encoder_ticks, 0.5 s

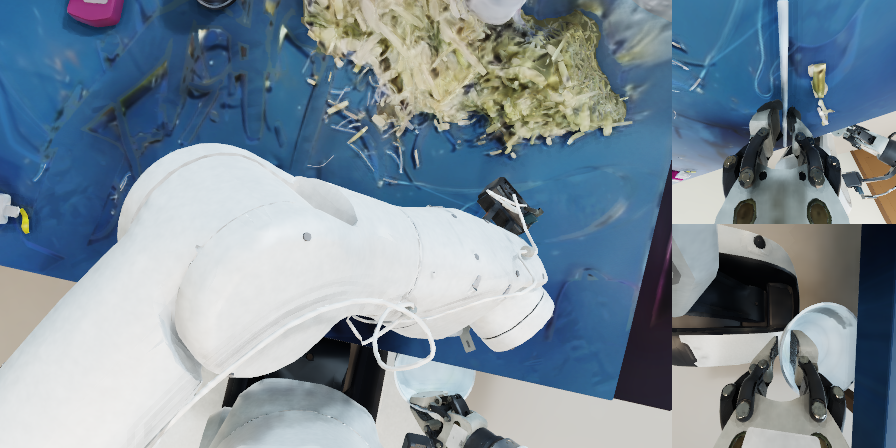R joints -141 -65 89 -106 -151 -32 -28, 23 -159 -59, 15 64 -75, 98 0 20, 15. L joints -9 -116 46 -75 -65 36 -27, 246 -114 41, 0 0 -100, -58 -81 0, 6. Camera 295 69 855, -3 -5 -100, 23 -97 4
439,1306,3057,840,325,1680,1732,15,1947,725,2573,1193,1308,2456,1745,6

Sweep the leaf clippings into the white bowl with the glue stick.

439,1306,3057,840,325,1680,1732,0,1944,715,2595,1228,1531,2299,1617,0
